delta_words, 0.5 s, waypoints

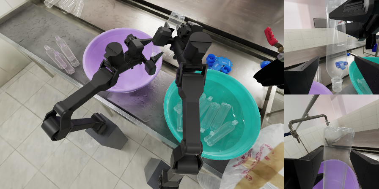R 115 359 439, -21 -1 98, 90 39 20, 49. L 60 439 415, 85 -5 53, 53 7 -84, 75. Camera 840, 1 91 41, 100 -1 0

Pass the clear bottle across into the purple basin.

R right 0 close 5 L right 19 up 2 away 12 tipaway 0 close 1
